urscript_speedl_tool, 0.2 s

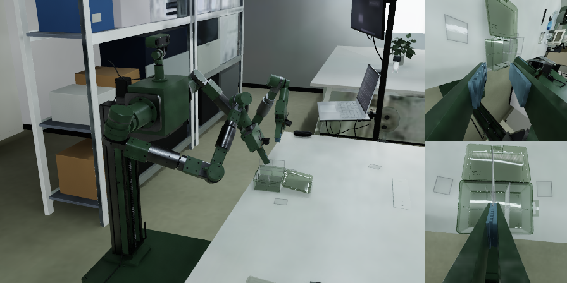R 226 717 1728, 47 87 -14, -24 -3 -97, 1. L 293 667 1882, -20 70 -68, -19 -71 -68, 33. Base. Camera 822, 0 34 94, 100 0 0

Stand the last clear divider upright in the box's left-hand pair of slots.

speedl(in_tool([-0.006, -0.007, -0.001, 0.01, -0.01, 0.00]), a=5) # right
rq_move(255) # right
speedl(in_tool([0.000, 0.000, 0.000, 0.00, 0.00, 0.00]), a=5) # left
rq_move(160) # left
set_base([0.000, 0.000, 0.00])
